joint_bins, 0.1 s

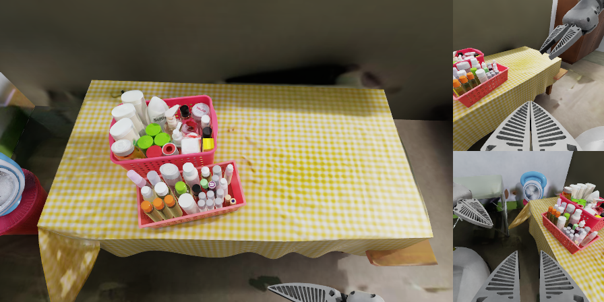R joints -27 -47 -23 -108 17 -41 62, 526 -56 216, 21 74 -64, 96 -27 0, 40. L joints 81 29 -9 -141 -12 46 -36, 436 113 176, 62 -58 -53, -68 -73 0, 0. Base. Camera 540 16 716, 48 2 -88, 1 -100 -1

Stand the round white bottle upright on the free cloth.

128 128 128 128 128 128 128 88 128 128 128 128 128 128 128 0 132 129 128
